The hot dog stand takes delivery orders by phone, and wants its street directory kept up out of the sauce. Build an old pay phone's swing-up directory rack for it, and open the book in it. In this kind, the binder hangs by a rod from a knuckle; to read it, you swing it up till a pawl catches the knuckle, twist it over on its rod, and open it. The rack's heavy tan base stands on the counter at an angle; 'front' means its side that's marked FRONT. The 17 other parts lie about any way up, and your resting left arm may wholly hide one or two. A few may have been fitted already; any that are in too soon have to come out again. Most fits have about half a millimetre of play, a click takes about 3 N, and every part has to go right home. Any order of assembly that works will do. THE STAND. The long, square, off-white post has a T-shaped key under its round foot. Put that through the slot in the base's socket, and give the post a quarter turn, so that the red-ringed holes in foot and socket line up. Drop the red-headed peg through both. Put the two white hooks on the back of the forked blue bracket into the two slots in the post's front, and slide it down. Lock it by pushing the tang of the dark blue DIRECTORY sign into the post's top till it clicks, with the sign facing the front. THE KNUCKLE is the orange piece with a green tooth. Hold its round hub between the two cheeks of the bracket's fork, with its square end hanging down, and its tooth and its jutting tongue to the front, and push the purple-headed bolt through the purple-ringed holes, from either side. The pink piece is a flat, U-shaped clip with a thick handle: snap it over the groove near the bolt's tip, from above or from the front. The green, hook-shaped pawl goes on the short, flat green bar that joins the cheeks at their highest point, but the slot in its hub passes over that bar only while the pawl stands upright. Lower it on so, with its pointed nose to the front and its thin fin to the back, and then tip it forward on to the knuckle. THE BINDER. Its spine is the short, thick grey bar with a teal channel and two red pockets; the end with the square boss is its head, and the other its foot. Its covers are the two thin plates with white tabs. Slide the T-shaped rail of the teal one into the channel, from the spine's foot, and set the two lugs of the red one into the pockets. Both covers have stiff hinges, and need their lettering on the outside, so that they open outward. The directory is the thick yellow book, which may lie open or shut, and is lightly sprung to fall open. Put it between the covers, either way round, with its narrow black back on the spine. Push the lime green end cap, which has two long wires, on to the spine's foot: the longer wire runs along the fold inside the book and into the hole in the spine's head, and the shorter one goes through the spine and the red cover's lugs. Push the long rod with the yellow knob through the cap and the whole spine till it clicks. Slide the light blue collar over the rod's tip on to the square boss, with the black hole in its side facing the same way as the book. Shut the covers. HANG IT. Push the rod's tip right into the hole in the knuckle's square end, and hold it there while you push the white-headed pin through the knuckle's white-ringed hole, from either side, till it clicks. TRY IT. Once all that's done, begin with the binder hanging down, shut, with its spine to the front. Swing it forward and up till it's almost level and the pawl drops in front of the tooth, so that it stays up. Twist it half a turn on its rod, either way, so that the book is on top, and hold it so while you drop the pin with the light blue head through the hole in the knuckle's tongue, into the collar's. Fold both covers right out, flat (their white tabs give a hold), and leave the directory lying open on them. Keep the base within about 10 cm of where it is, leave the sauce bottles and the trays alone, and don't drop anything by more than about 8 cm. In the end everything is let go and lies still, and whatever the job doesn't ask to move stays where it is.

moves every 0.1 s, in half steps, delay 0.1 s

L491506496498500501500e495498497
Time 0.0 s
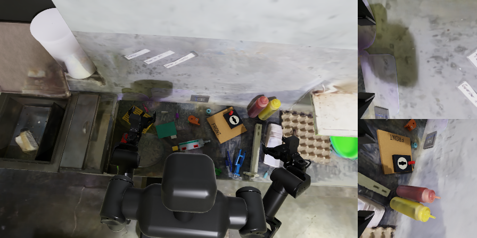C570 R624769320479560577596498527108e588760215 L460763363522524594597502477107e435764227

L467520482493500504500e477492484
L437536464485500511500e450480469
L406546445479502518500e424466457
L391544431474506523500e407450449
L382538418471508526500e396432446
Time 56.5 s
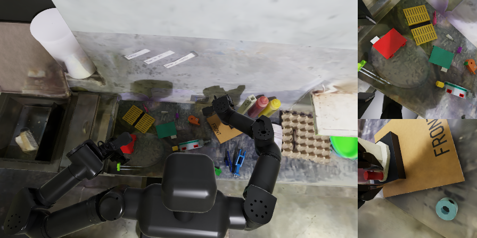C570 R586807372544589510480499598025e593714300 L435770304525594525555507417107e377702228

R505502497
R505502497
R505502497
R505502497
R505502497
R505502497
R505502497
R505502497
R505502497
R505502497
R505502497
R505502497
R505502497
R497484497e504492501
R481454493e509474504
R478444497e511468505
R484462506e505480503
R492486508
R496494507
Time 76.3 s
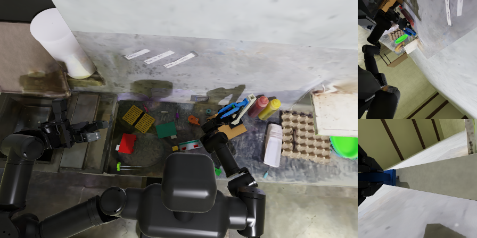C570 R584740357563429532455501589014e577761260 L441687307599499511506421439107e378686224

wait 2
R505498503
R507498504
R507498504
R507498504
R509498504
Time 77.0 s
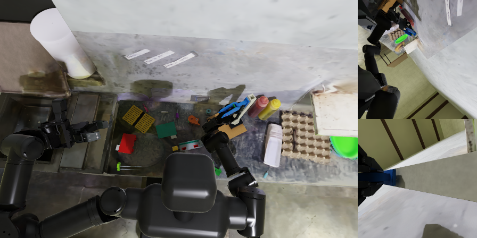C570 R585740358563429533455501589014e577760260 L441687307599499511506421439107e378686224

R507498504
R506498501
R502498500
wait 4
R502500500500500502490
R504502501
R502504500
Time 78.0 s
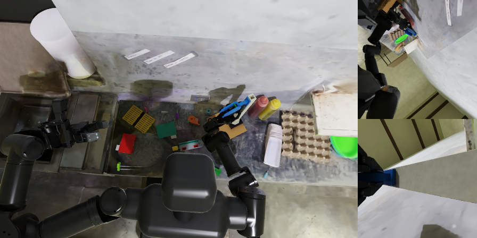C570 R586740358563430533454501589014e578760261 L441687307599499511506421439107e378686224

R502506500
R502508500
R502508500
R502510500
R502512500
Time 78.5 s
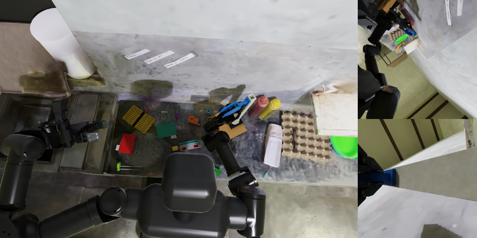C570 R586740358563429532454500589014e578760261 L441687307599499511506421439107e378686224

R502512500
R502512500
R502512500
R502512500
R502512500
R502512500
R502512500
R502512500
R502512500
R502512500
R502512500
R502512500
R502512500
R502512500
R502512500
R502506500
R502502500
R502504499
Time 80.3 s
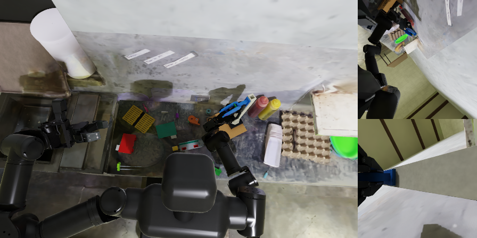C570 R586740358563429532454500589014e578760261 L441687307599499511506421439107e378686224

R502508499
R502510500
R502512500
R502514500
R502516500
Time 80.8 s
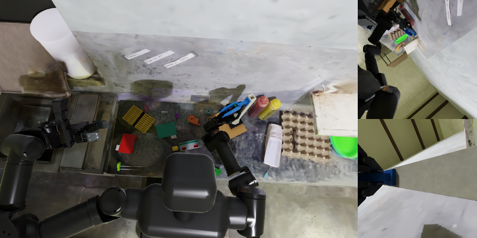C570 R586740358563429532454499589014e578760261 L441687307599499511506421439107e378686224

R502516500
R502514500
R502514500
R502514500
R502514500
R502514500
R502514500
R502514500
R502514500
R502514500
R502514500
R502514500
R502514500
R502514500
R502514500
R502508500
R502502499497500503490
R502504499
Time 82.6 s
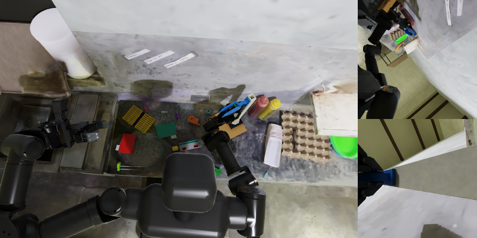C570 R586740358563429532454499589014e578760262 L441687307599499511506421439107e378686224

R502508500
R502506500
R502506500
R502506500
R502506500
R502506500
R502506500
R502506500
R502506500
R502506500
R502506500
R502506500
R502506500
R502506500
R502506500
R502506500
R502504500
R504502501498500500490
R504504501
R504506501
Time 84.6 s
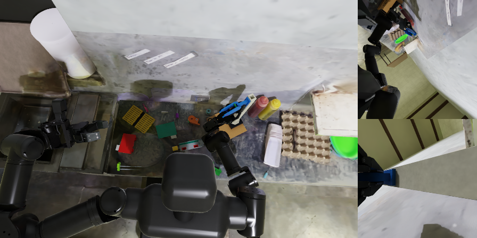C570 R586740358563429532454499589014e578760261 L441687307599499511506421439107e378686224

R502506500
R502506500
R504506501
R504506501
R504506501
R502506500
R502506500
R504506501
R504506501
R502506500
R502506500
R502506500
R502506500
R504506501
R504506501
R504504501497500503490
R504502501497500505490
R504504501497502505490
R504506501
R504506501
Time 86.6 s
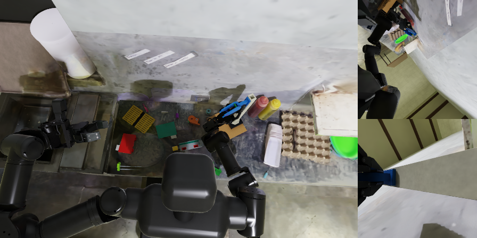C570 R586740358564431533454500589014e577760261 L441687307599499511506421439107e378686224

R504506501
R504506501
R504506501
R504506501
R504504501
R504506501
R504506501
R504506501
R504506501
R504506501
R504506501
R504506501
R504504501
R504504501
R502502500
R500498500
R504498501
R508498502
R508498502
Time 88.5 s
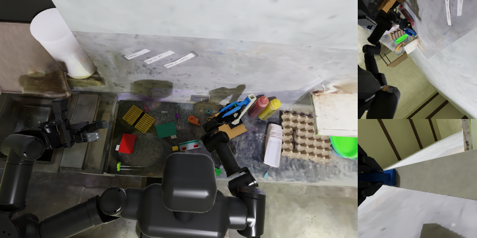C570 R586740358565431533454500589014e577760261 L441687307599499511506421439107e378686224

R506500501
R506500501
R506498501
R506498501
R506500501
R506500501
R506498501
R506498501
R506500501
R506500501
R506498501
R506498501
R506500501
R506500501
R506500501503500497490
R504500501504500493490
R503500503501502494490
R504500501
R504500501
